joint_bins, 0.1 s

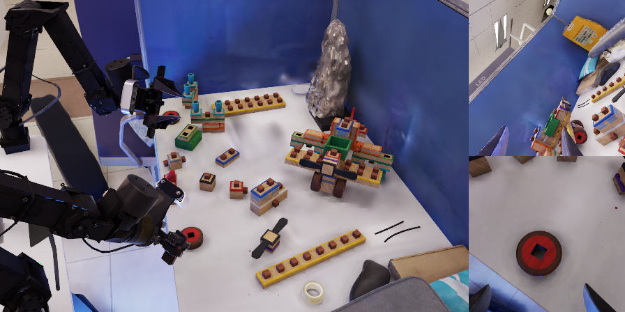R joints 7 64 21 -1 -9 -10, 286 -228 58, 65 27 -71, 39 -92 0, 74. L joints -26 111 45 82 31 53, 381 -4 211, 48 -85 23, -38 -43 -82, 45. Camera 161 -819 740, 31 71 -63, 92 -40 0

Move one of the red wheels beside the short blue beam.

128 130 128 130 128 128 215 128 128 128 128 128 128 132
